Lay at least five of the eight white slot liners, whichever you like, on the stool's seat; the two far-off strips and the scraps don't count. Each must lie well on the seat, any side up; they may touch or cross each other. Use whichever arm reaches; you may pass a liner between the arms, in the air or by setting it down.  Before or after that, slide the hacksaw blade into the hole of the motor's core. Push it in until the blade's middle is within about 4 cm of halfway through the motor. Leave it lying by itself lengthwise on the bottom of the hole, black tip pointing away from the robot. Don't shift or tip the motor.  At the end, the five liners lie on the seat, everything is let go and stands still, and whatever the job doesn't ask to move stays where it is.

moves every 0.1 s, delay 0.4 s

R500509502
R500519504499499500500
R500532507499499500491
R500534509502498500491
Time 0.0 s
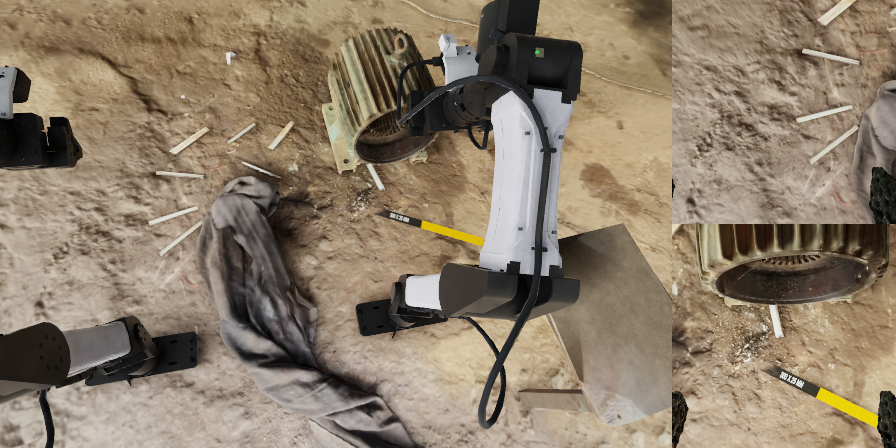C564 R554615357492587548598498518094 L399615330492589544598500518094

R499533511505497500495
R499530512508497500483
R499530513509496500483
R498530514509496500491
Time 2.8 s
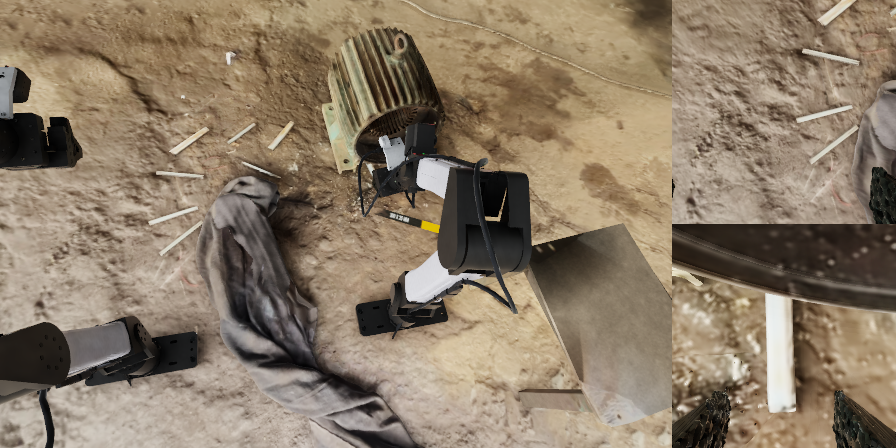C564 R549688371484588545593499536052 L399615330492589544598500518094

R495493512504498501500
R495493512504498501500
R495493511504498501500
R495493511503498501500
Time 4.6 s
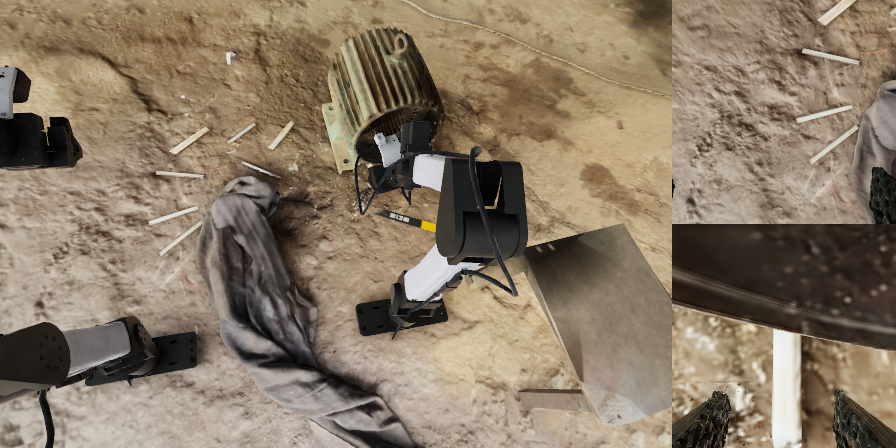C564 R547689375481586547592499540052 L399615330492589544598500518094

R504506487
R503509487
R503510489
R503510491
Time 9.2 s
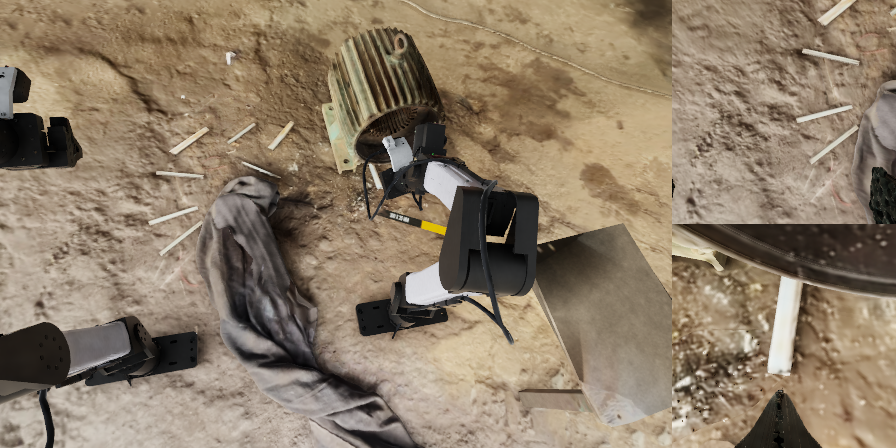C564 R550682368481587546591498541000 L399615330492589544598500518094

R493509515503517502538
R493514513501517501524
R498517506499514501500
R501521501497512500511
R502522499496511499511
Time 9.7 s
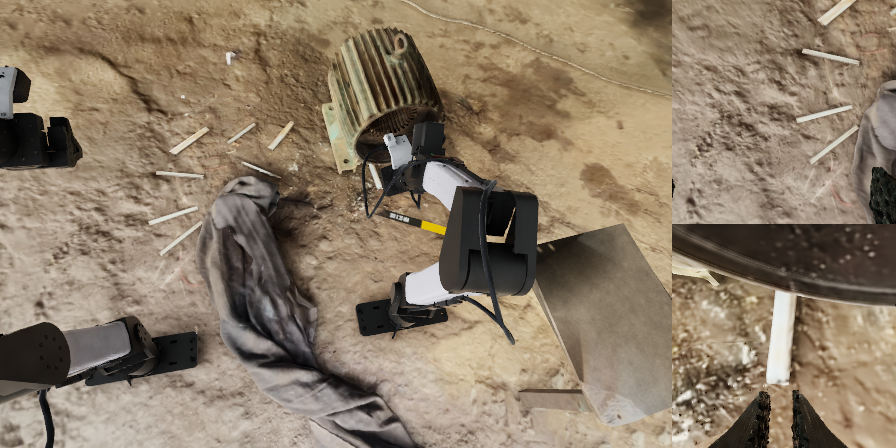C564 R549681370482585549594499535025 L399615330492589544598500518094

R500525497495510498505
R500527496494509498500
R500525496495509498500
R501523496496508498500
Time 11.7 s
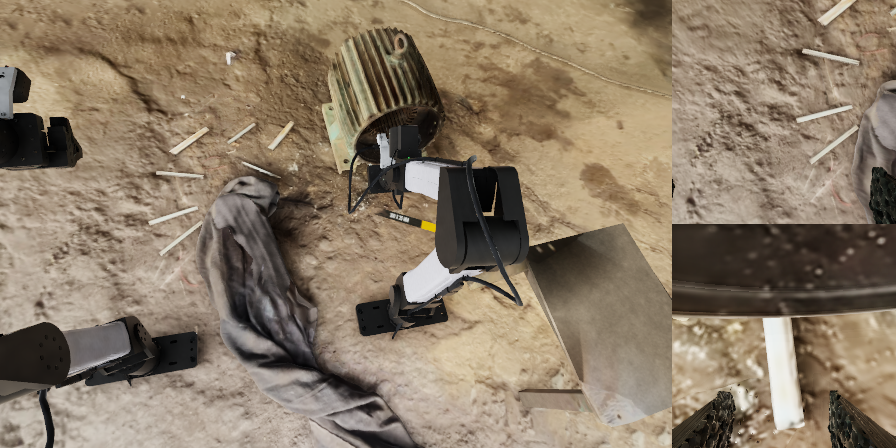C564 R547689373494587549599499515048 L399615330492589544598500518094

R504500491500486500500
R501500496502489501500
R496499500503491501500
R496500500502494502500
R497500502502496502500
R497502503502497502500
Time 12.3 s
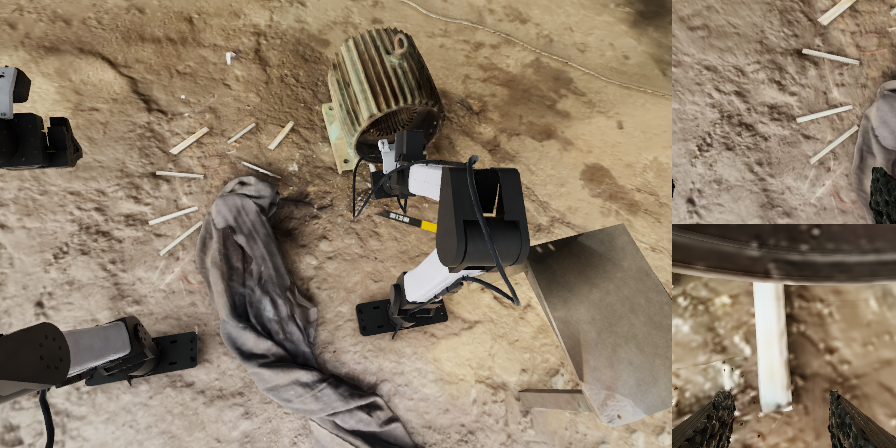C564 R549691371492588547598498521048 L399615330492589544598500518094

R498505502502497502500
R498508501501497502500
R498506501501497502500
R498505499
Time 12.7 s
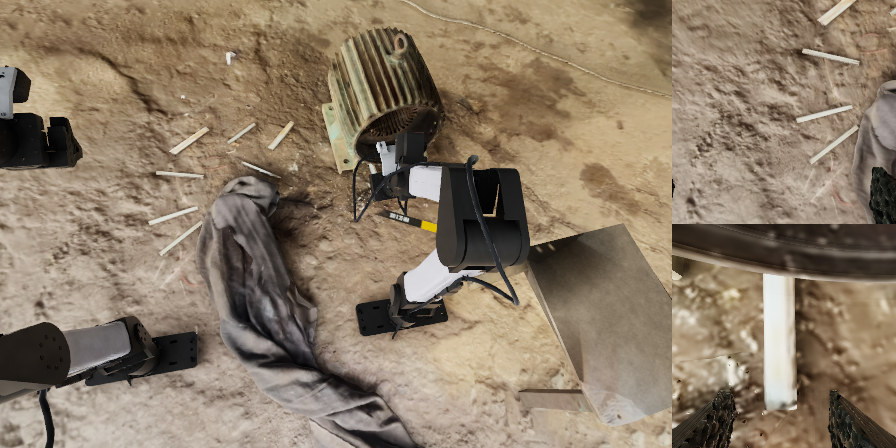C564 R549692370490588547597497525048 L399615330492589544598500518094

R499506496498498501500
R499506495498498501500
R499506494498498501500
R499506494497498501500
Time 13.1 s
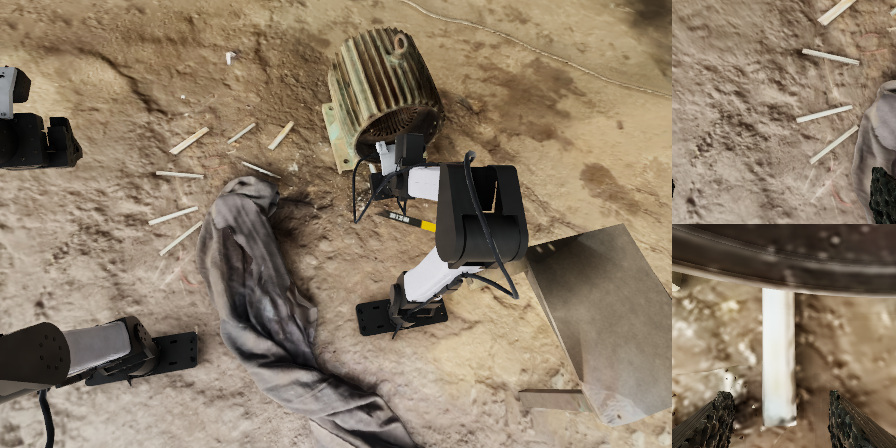C564 R548692372489586550597497526048 L399615330492589544598500518094

R500506494497498501500
R500506493497498501500
R500505493497499500500
R500505494497499500500
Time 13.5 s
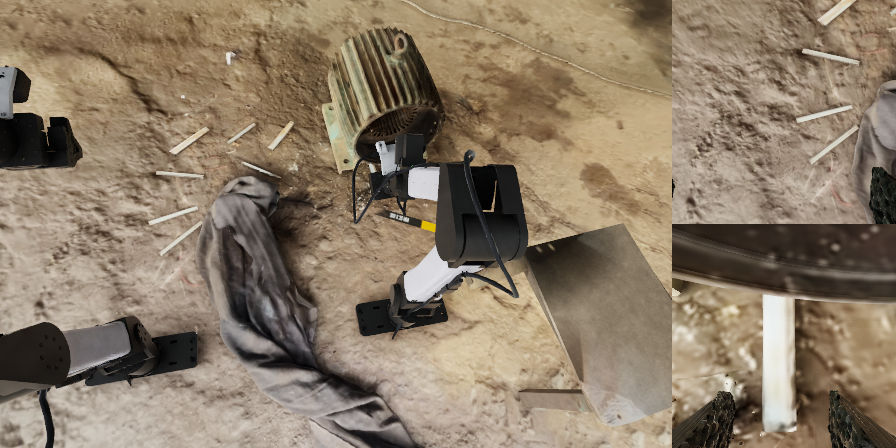C564 R548692373489585551596497526048 L399615330492589544598500518094

R500505493497499500500
R500505493497499500460
R500505493497500500460
R502505494497501499472
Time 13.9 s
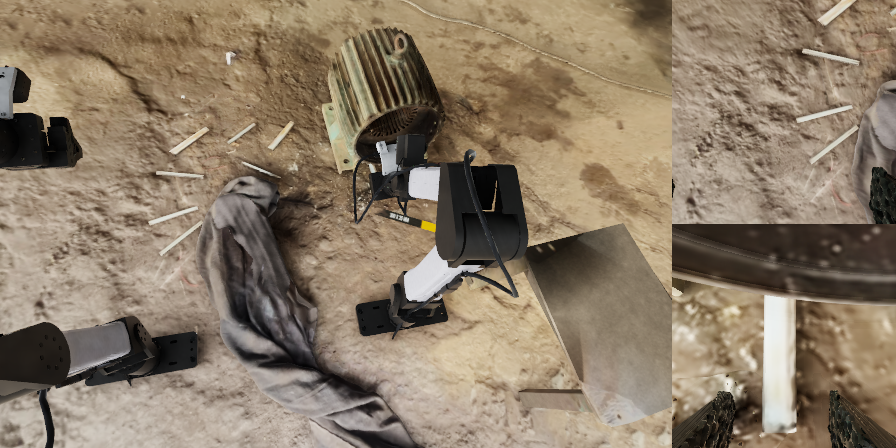C564 R548693373487585551596498527048 L399615330492589544598500518094

R503505494496501498486
R503505494496501498486
R503505494496501498486
R504495494496501498490
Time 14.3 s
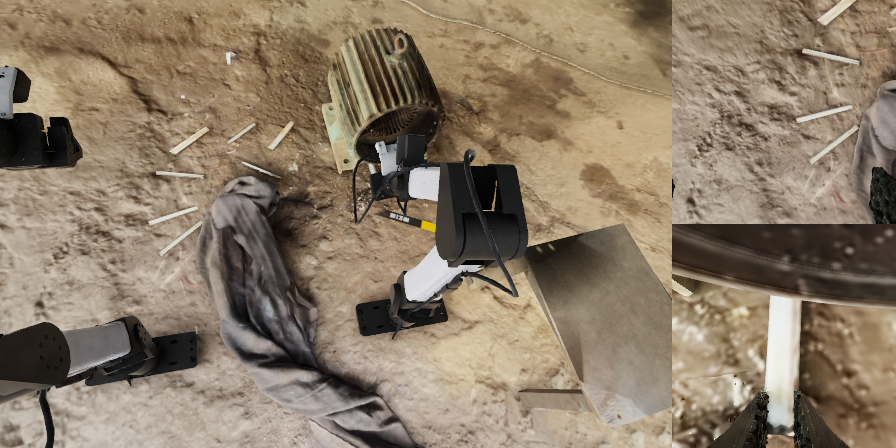C564 R547693373485585551596499529015 L399615330492589544598500518094

R504486494496501498490
R503471495497501498490
R503458496498502498490
R503460500
R503465508504502498490
R503475509504502499490
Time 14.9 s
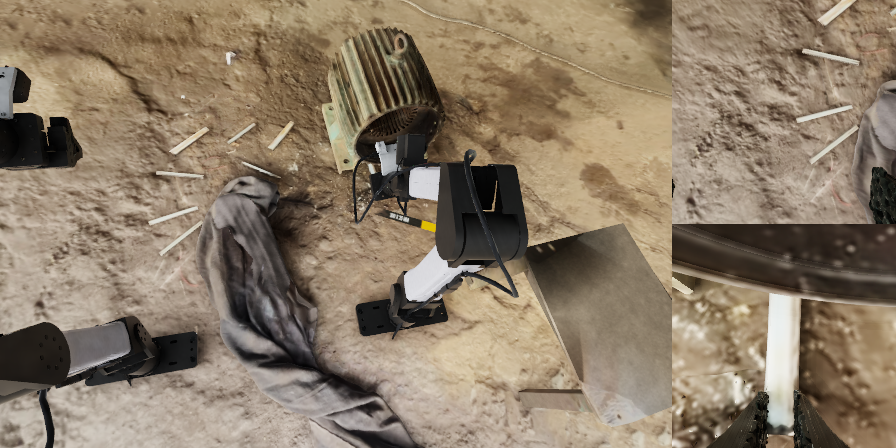C564 R547692372485586549596500529015 L399615330492589544598500518094

R503478510505501499490
R502477513506501499490
R502475516507501499490
R502477515507501499490
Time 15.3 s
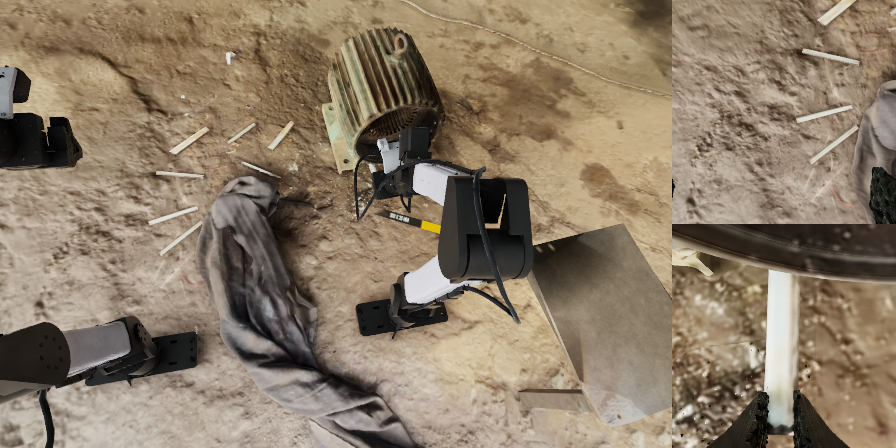C564 R547688368486588545596501529014 L399615330492589544598500518094

R502483512506501499490
R501484512507501500490
R500486513507501500490
R500487513507501500490
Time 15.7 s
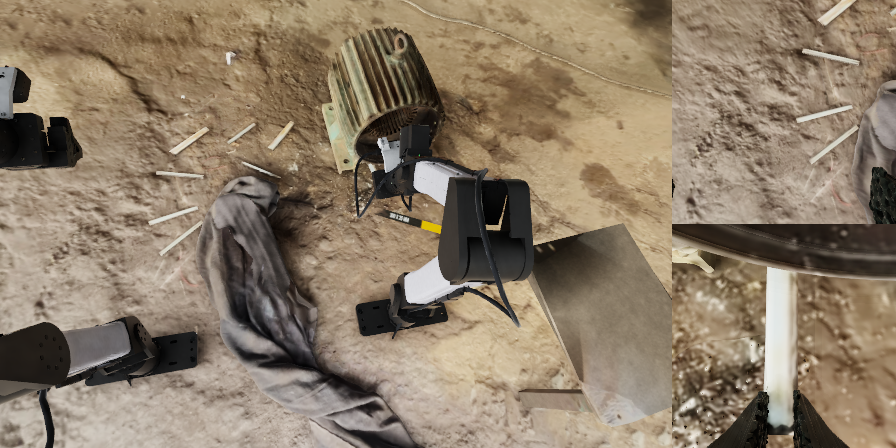C564 R548686368486589543596501529014 L399615330492589544598500518094

R500489513507501500490
R500489513506500500490
R500490513506500500490
R500490513506500500490
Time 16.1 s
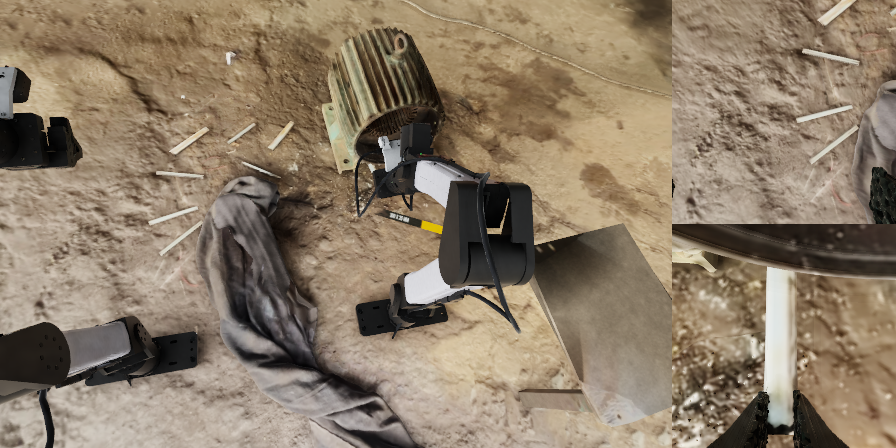C564 R548685367487589543596501529014 L399615330492589544598500518094

R500491512506500500490
R500491512506500500490
R504486503507503501490
R509480493507505501490
R517474482508509502490
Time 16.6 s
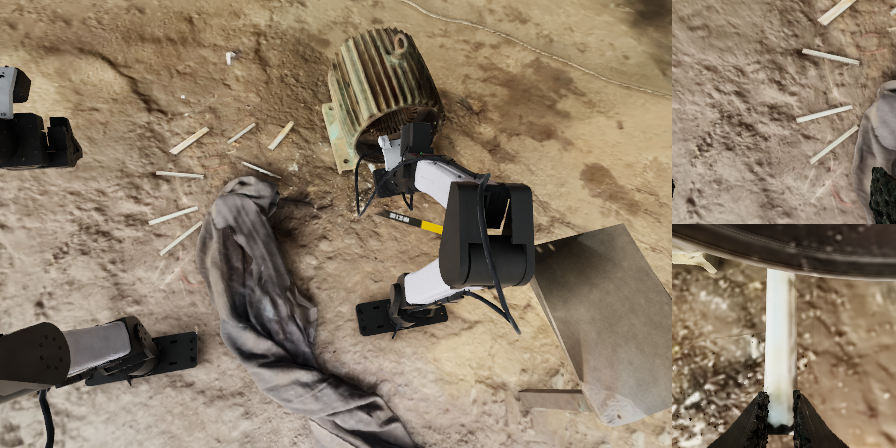C564 R548685367487589543596500529014 L399615330492589544598500518094

R526482467503513502490
R532498450495516502500
R530523433484516504500
R518549434474511505500
R500500500500500500500
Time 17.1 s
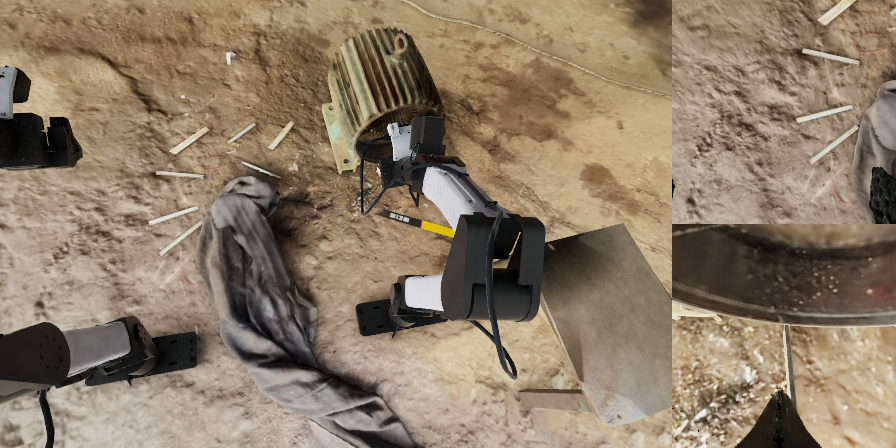C564 R551668372489577562597495524000 L399615330492589544598500518094

R500500500500500500500
R499505500
R501526489490501502500
R498546485483500503500
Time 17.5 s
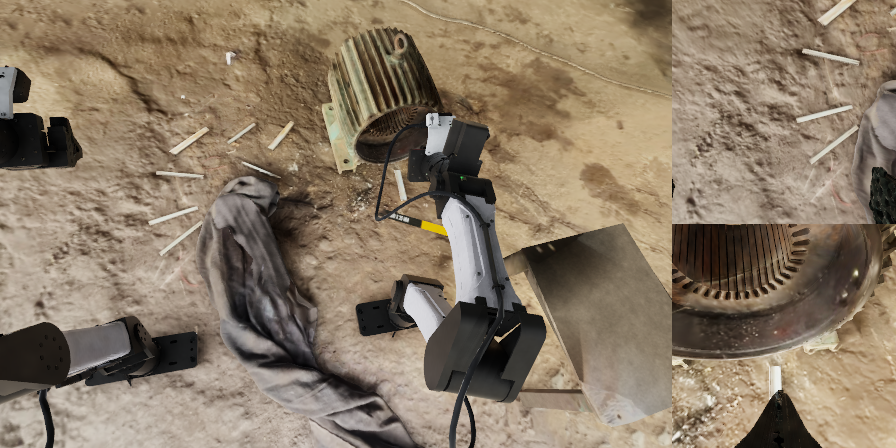C564 R562650368500562578599491507000 L399615330492589544598500518094

R498553485480500503500
R498553485480500503500
R498553485480500503500
R498553485480500503500
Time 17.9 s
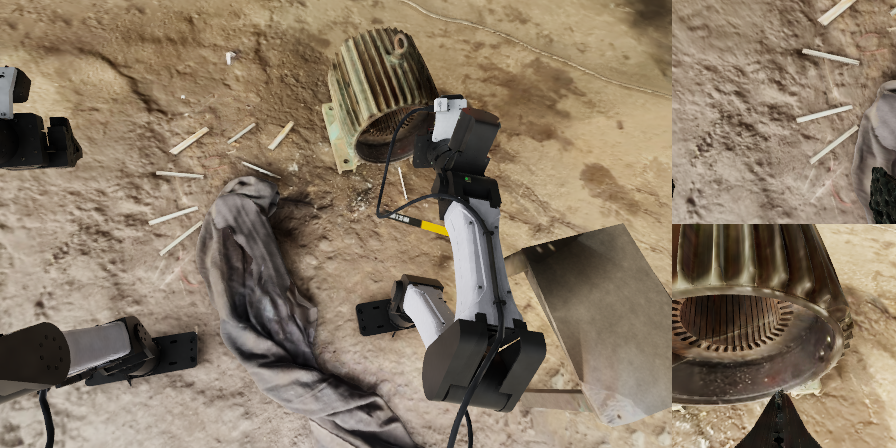C564 R563637372502548588599487505000 L399615330492589544598500518094

R497550485482500503500
R497539485485500503500
R498524488490499502500
R498512492494500501500
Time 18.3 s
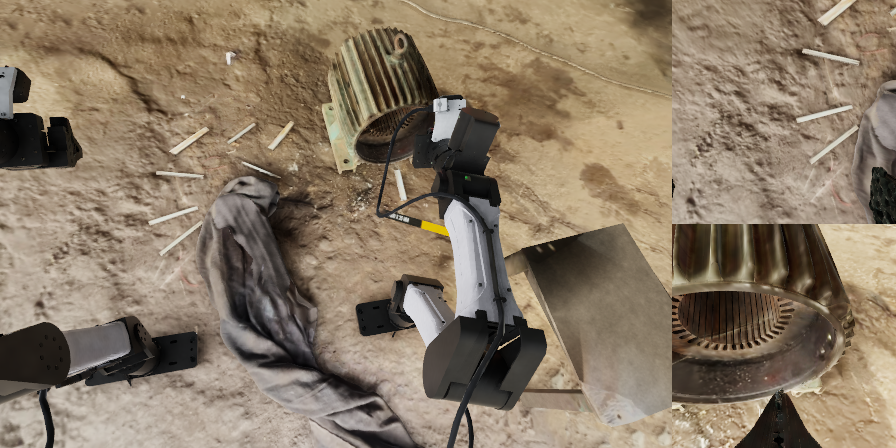C564 R563639372502550586599487505000 L399615330492589544598500518094

R499507495496500501500
R498504497
R499502499
hold
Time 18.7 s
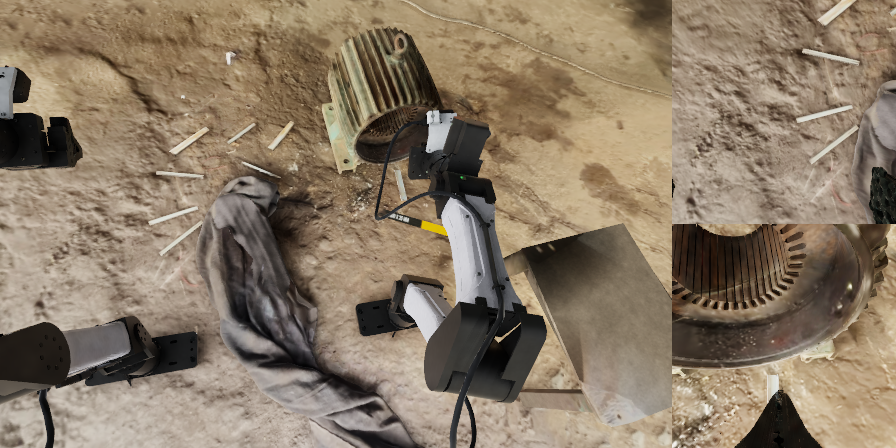C564 R562649369501561580599490506000 L399615330492589544598500518094

hold
hold
R499499501
R499490502
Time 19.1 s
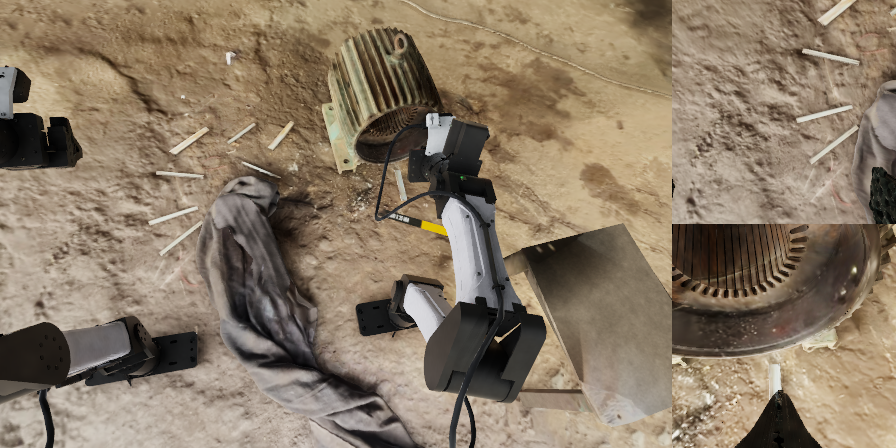C564 R562650368501563578599491506000 L399615330492589544598500518094

R499482504
R499491502499499500500
R500499503498499500500
R499517499495498501514
R498530497491498501511
R498539494490497501508
R498543493489497502519
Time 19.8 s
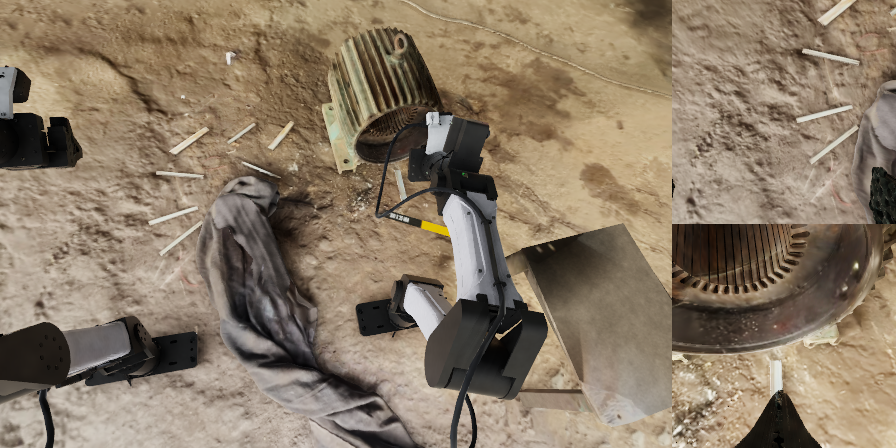C564 R562650367501565576599491506000 L399615330492589544598500518094

R498541495490497501520
R498538498492496501511
R498537500493496501520
R498537501493496501519
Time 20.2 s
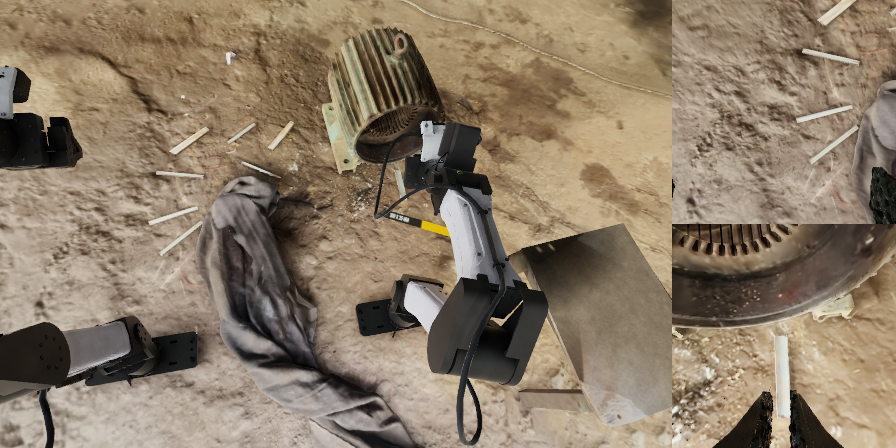C564 R562661365499574567600494507016 L399615330492589544598500518094

R498537502493496501510
R498534504494496501500
R498530506495496500500
R498525507496496500500
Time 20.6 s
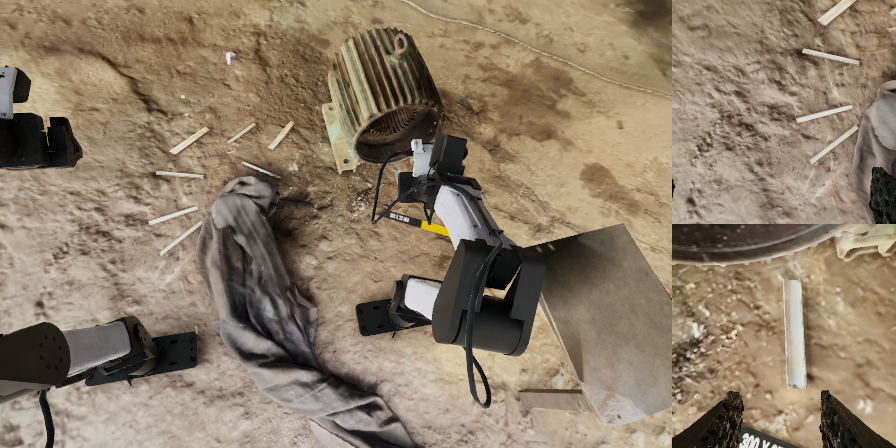C564 R561675361497583556600498509040 L399615330492589544598500518094

R498520508498496500500
R499513508499496500500
R499512507499497500500
R500500500500500500500
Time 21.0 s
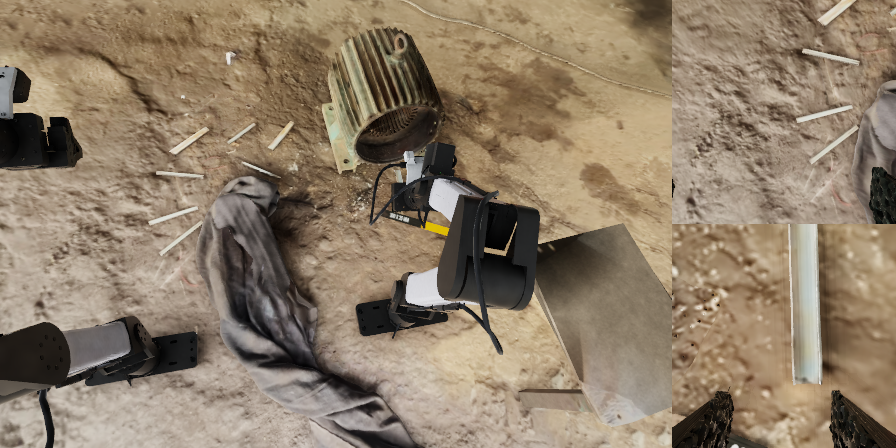C564 R561690360494590543600502510049 L399615330492589544598500518094

R500500500
R500495495
R499496495
R500491501500499500500
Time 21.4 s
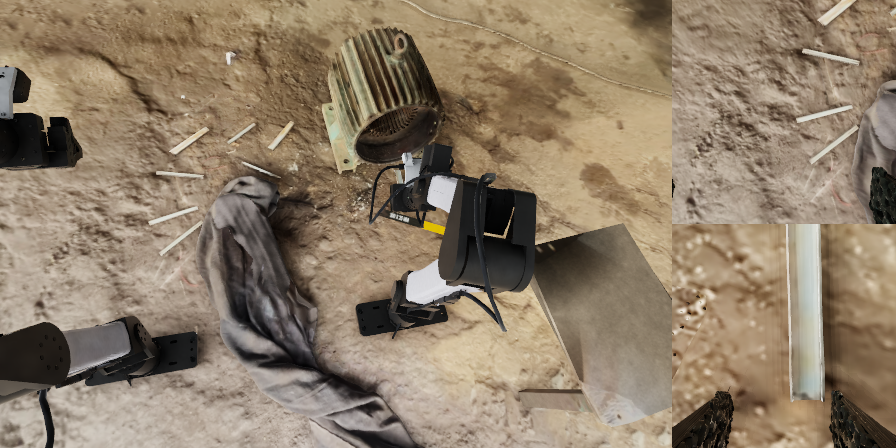C564 R561692361494590543600501510049 L399615330492589544598500518094

R501487508501498499500
R502487516501497499500
R503487522503497498500
R504490524503497498500
R503494520502496498500
R503494517502497498500
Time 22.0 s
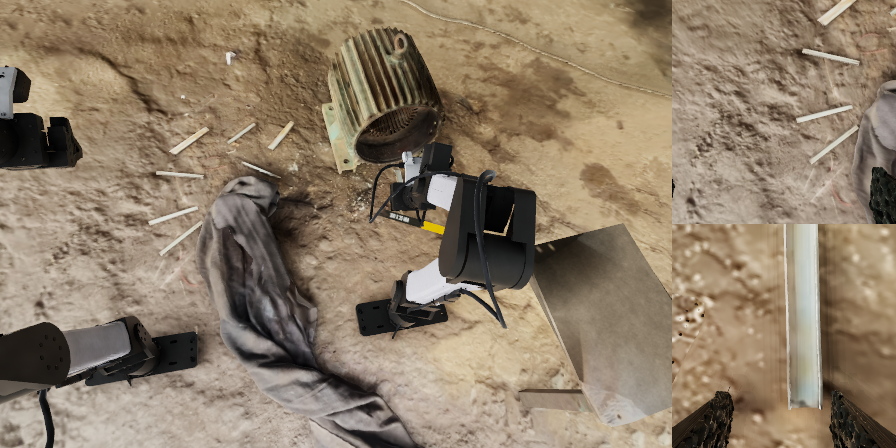C564 R561692362494590543600501510049 L399615330492589544598500518094

R502495514503497498500
R502497511503497498500
R502500510503497498500
R502501510503497498500
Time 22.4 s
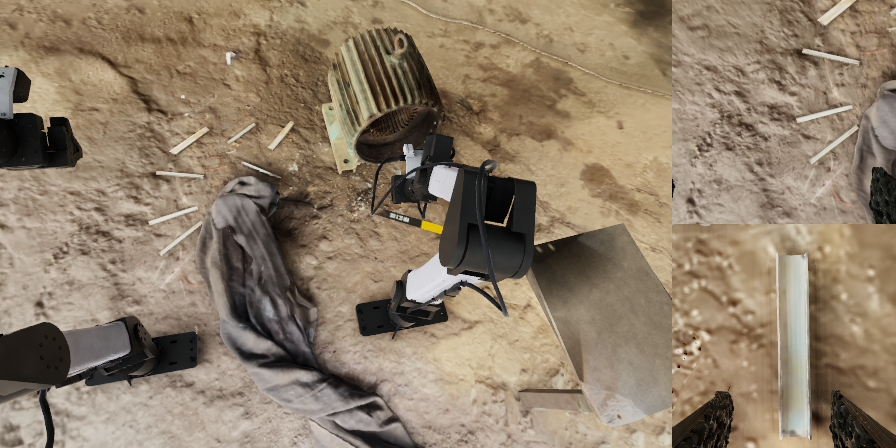C564 R562691367494590543599501511049 L399615330492589544598500518094

R502503510503498499500
R502504509503498499500
R501502508503498499500
R501501506503498499500
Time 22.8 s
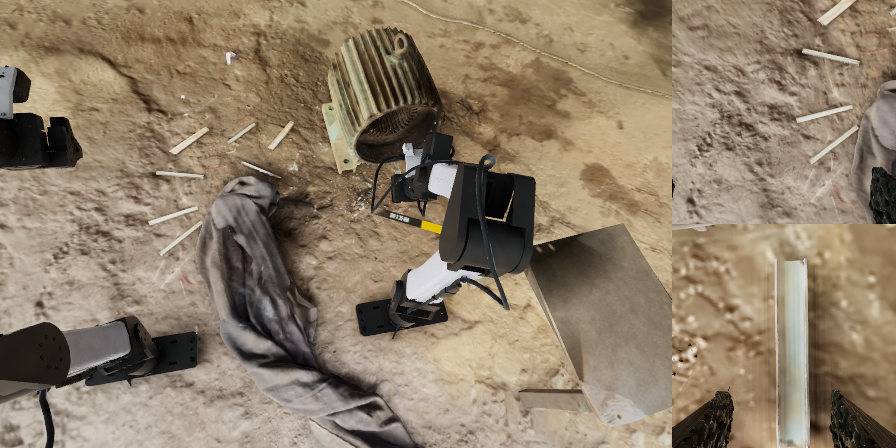C564 R562692367494590543599501511049 L399615330492589544598500518094

R501501504
R501501503
R501502502
R500502502
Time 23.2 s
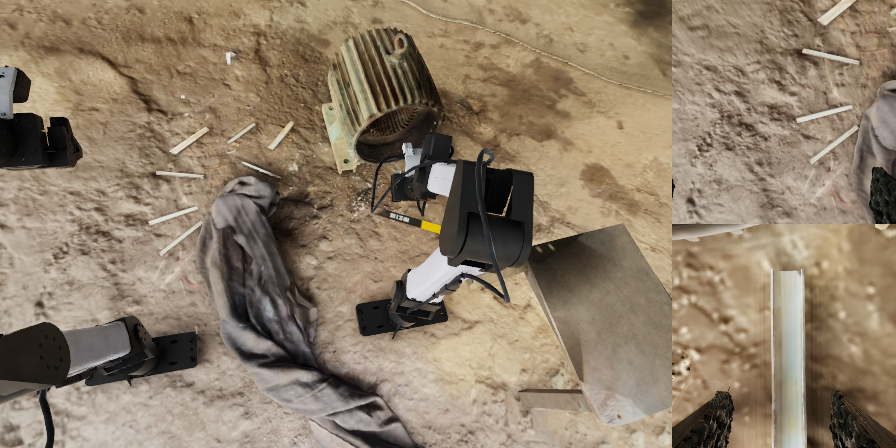C564 R563693369495589544599500511049 L399615330492589544598500518094

R500502501
hold
hold
hold
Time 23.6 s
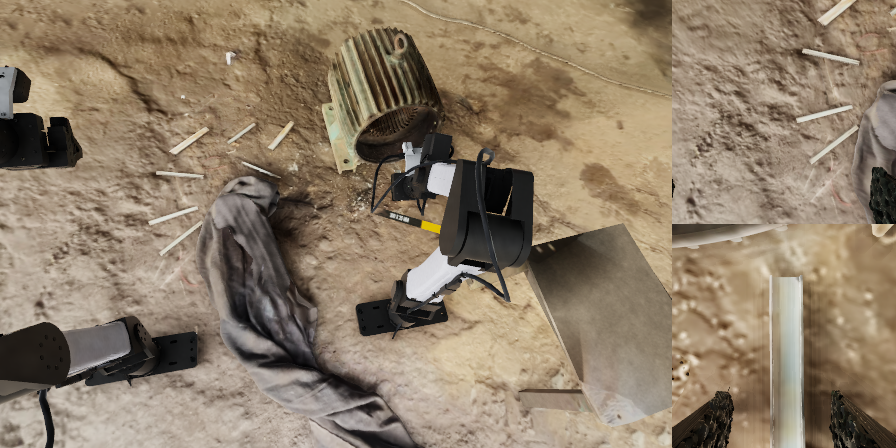C564 R563692369495589545599500512049 L399615330492589544598500518094

R500501499499500500460
R500501499499500500460
R499501498499500500469
R500501498499500500485
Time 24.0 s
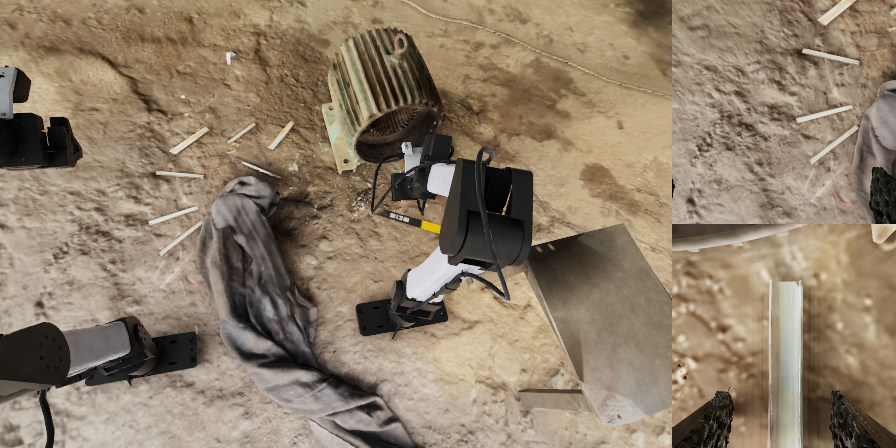C564 R563693370495588546599499513049 L399615330492589544598500518094

R500501498499500500486
R500501498499500500486
R501492494
R502484490
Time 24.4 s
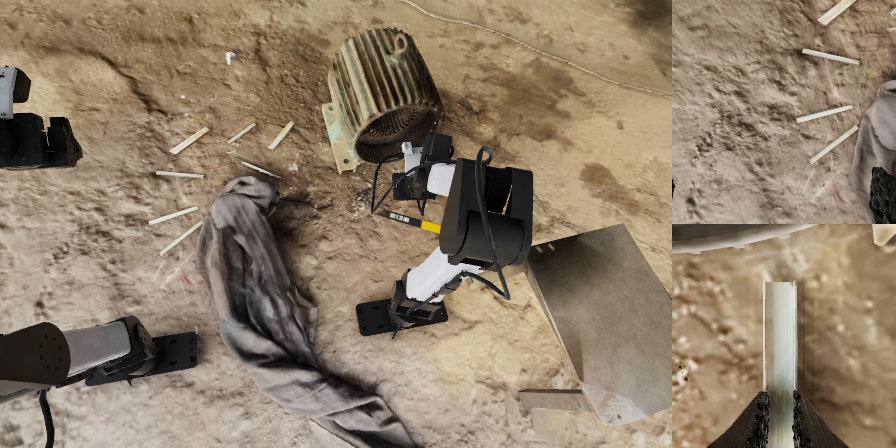C564 R563693370494588547599499513014 L399615330492589544598500518094

R503469479
R504455470
R502461477
R499478484
R496494489497499501490
R496496494
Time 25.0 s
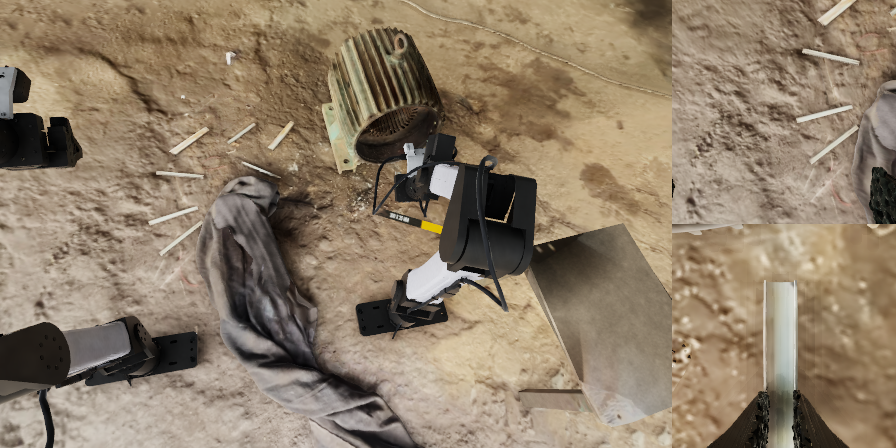C564 R563691368495589545599499513014 L399615330492589544598500518094

R497494498
R498493500
R498493502
R498492503
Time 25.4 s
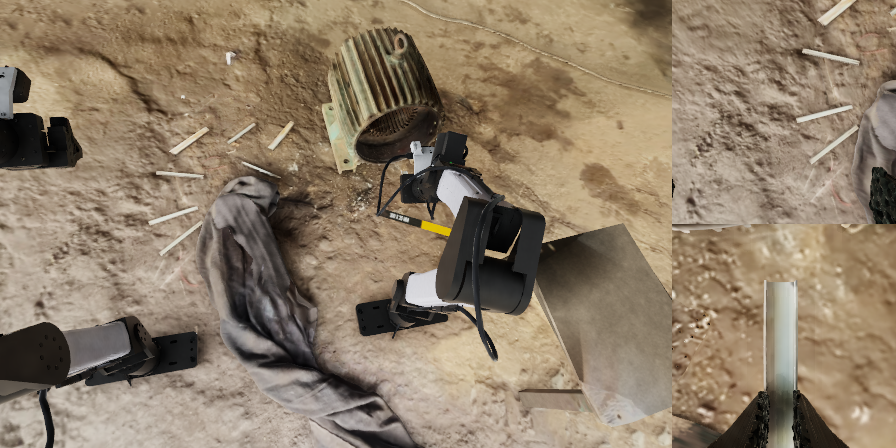C564 R564683362496589545599498512014 L399615330492589544598500518094

R499492504
R500493504
R500496504
R500497503
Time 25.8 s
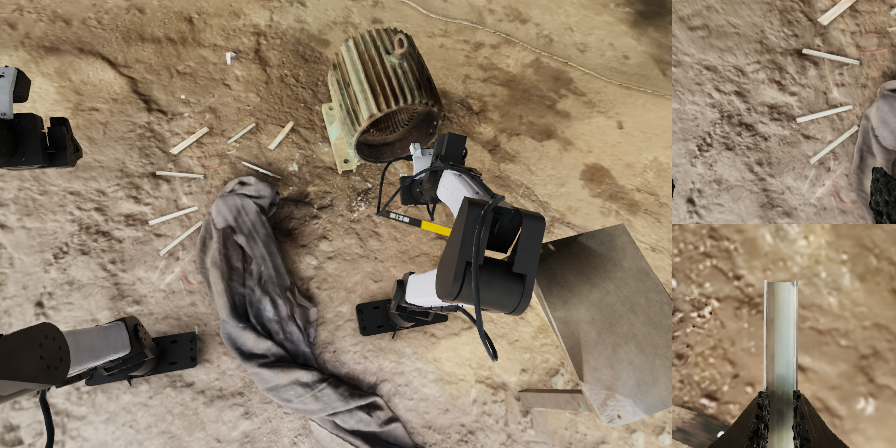C564 R564683361495590544599499513014 L399615330492589544598500518094

R500497503
R501497503
R501497503
R500498503
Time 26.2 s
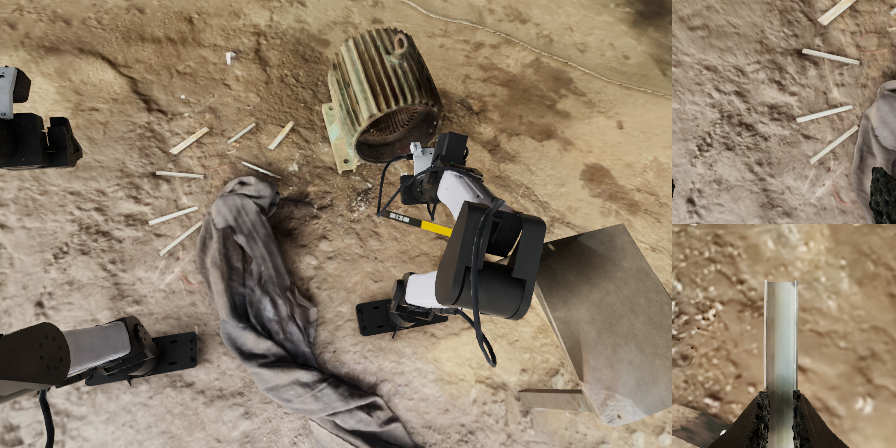C564 R564682361495589545599499513014 L399615330492589544598500518094

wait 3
R513488497501504499490
R525475493501508498490
R538460486502512497490
R544454480502514496490
R544454472500515495490
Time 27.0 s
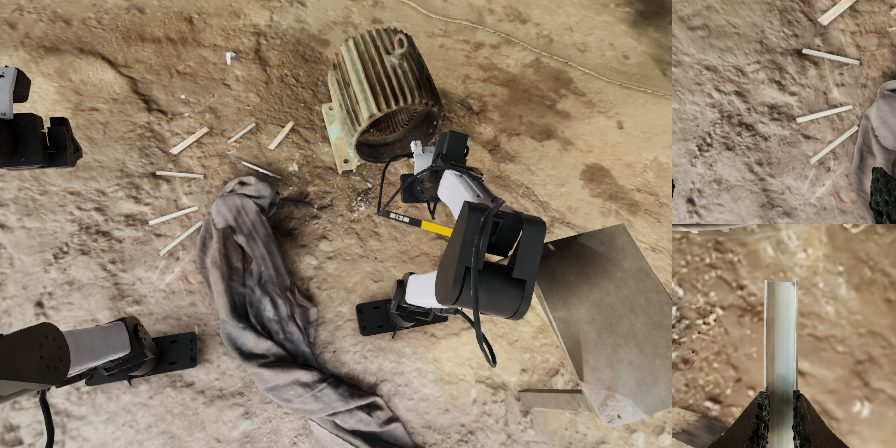C564 R564681362495589546599499513014 L399615330492589544598500518094

R543457466498515496490
R541458462497515496490
R540458459497516495490
R536458457497516496490
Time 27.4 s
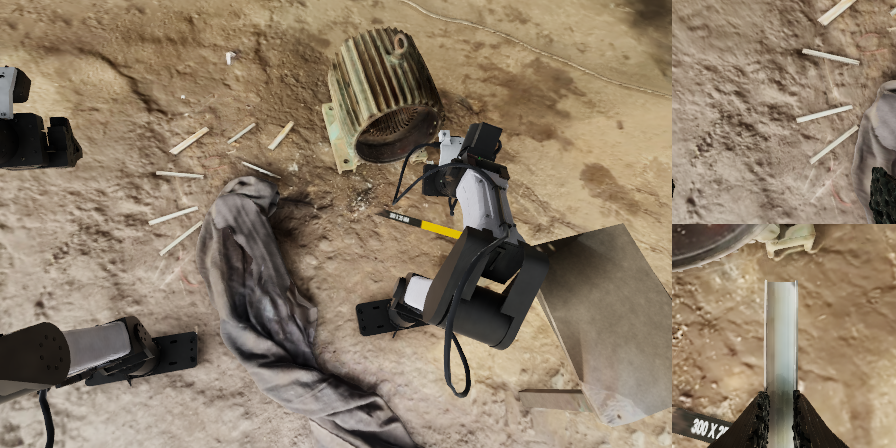C564 R576666360505585552600495498014 L399615330492589544598500518094

R535457456497516496490
R534458453496517496490
R532459452496518496490
R528464451496518497490
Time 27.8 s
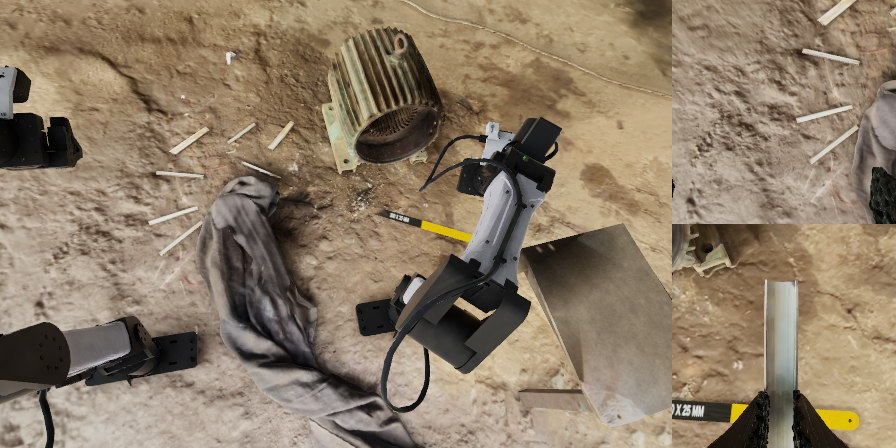C564 R591648350520582554597491478014 L399615330492589544598500518094

R527467451496518498490
R523476454495516500490
R520484458495514501490
R518492463495512503490
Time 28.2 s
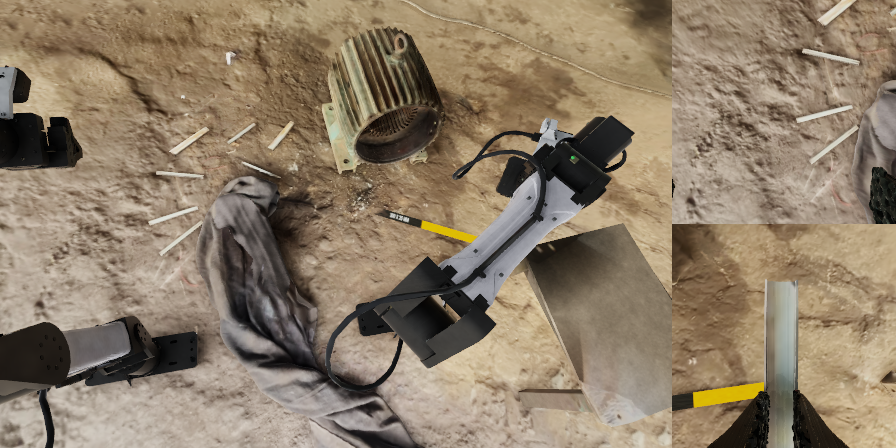C564 R602633339534579551591487460014 L399615330492589544598500518094

R519498464495512505490
R521499464496512505490
R521499464497513505490
R521502463497512505490
